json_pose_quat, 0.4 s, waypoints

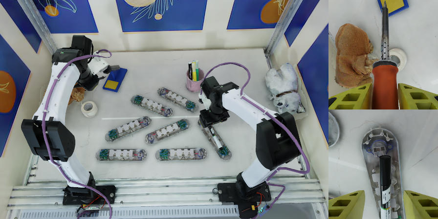R 272 -196 80, 5 2 -100, 33 -95 -1, 40. L 394 306 226, 35 18 -92, -56 -75 -36, 25. Camera -164 -6 956, 50 1 -86, -2 -100 -2
{"right": {"position": [0.272, -0.196, 0.080], "rotation": [0.007, -0.986, -0.165, -0.028], "gripper": 0.040}, "left": {"position": [0.394, 0.306, 0.226], "rotation": [0.145, -0.924, 0.325, -0.140], "gripper": 0.025}}

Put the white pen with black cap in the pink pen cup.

{"right": {"position": [0.273, -0.196, 0.081], "rotation": [0.006, -0.987, -0.160, -0.031], "gripper": 0.042}, "left": {"position": [0.406, 0.304, 0.240], "rotation": [0.156, -0.921, 0.313, -0.170], "gripper": 0.000}}
